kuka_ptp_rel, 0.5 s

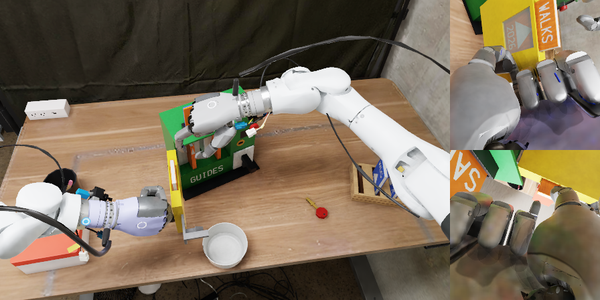R joints 6 -26 -54 -63 -31 61 17, 536 83 266, 3 40 -92, -42 -83 -37, 23, tips -61 -144 229, -58 -175 230, -30 -142 132, -9 -145 129, 10 -152 121. L joints -67 73 160 -109 109 12 45, 479 174 164, 83 -28 -48, -31 -95 1, 0, tips -47 169 208, -48 176 211, -24 157 120, -4 160 116, 15 165 107. Camera 35 94 876, 62 -11 -77, -18 -98 0

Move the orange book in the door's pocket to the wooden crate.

R: PTP_REL {A1 8.87, A2 7.29, A3 -4.21, A4 6.80, A5 -7.81, A6 6.32, A7 -0.57}
R: GRIP(24.9)
L: PTP_REL {A1 0.09, A2 -0.04, A3 -0.03, A4 0.04, A5 0.00, A6 0.06, A7 -0.02}
